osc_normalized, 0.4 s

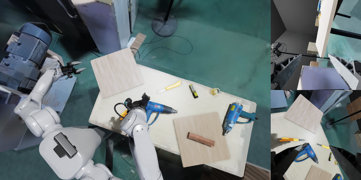R 424 -70 340, 45 31 -84, 89 -5 46, 82. L 335 474 51, 91 -42 -4, -12 -14 -98, 83. Camera 345 -118 1068, 14 14 -98, 70 -71 0

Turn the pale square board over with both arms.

[0.039, 0.179, 0.075, -0.106, -0.009, 0.136, -0.99, -0.009, 0.048, -0.094, 0.156, -0.142, -0.064, -1.00]
